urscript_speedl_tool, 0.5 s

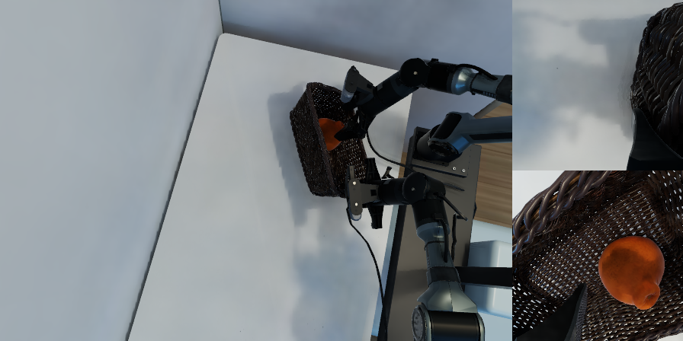R 214 942 346, -56 81 -20, 27 40 88, 99. L 232 965 164, -42 90 11, -9 -17 98, 13. Camera 1066, -1 97 23, 100 1 0

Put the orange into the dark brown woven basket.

speedl(in_tool([-0.015, -0.018, -0.112, 0.00, -0.01, 0.00]), a=5) # right
rq_move(1) # right
speedl(in_tool([0.034, 0.021, 0.005, 0.02, -0.24, -0.16]), a=5) # left
rq_move(255) # left
